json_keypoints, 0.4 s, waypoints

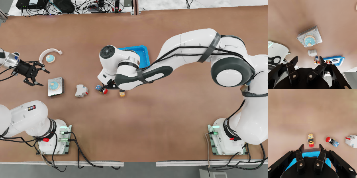R 261 116 122, 1 0 -100, -2 100 0, 64. L 298 575 152, -15 -58 -80, 97 -25 0, 88. Camera -144 -28 1029, 38 5 -92, 0 -100 -6
{"right": {"points": [260.5, 115.9, 242.3, 262.0, 73.9, 122.2, 260.3, 158.1, 122.3]}, "left": {"points": [316.1, 645.3, 248.0, 350.3, 561.8, 152.3, 246.0, 588.5, 152.3]}}

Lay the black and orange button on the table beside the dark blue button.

{"right": {"points": [261.8, 115.1, 242.4, 262.2, 72.4, 122.6, 260.5, 156.5, 122.1]}, "left": {"points": [316.0, 645.3, 248.1, 350.1, 561.9, 152.3, 246.1, 588.5, 152.3]}}
